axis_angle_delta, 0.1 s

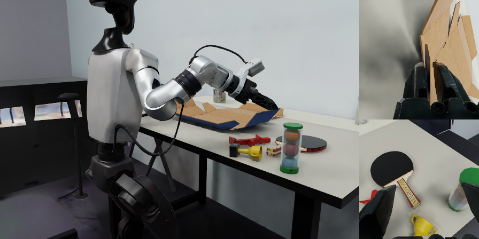R 223 -415 168, 76 -45 -47, -54 -84 -7, 76. L 354 191 44, 87 0 -50, 45 -43 78, 10. Camera -491 -902 317, 62 75 -23, 77 -64 0

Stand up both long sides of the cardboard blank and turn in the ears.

right position: 1.8 2.2 -0.4; rotation: 0.88 0.36 0.32 2.7; gripper: 7.6
left position: 0.2 0.1 0.3; rotation: 0.54 -0.84 0.09 0.5; gripper: 0.9
